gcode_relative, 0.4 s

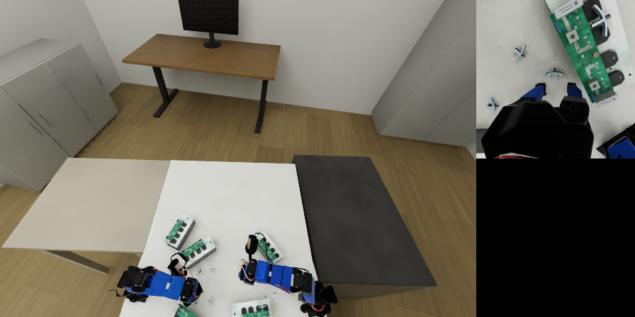R 49 -71 39, 0 1 -100, -8 -100 -1, 34. L -26 117 38, 0 1 -100, -60 80 1, 32. Camera -80 -37 876, 64 3 -77, 7 -100 1

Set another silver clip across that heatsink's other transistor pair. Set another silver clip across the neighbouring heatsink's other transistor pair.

T1 G91 G1 X-3.4 Y-0.1 Z-4.5 A0.3 B-0.1 C-0.3 S35.5
T2 G91 G1 X-3.8 Y-5.0 Z-1.5 A-0.5 B0.1 C0.1 S31.2
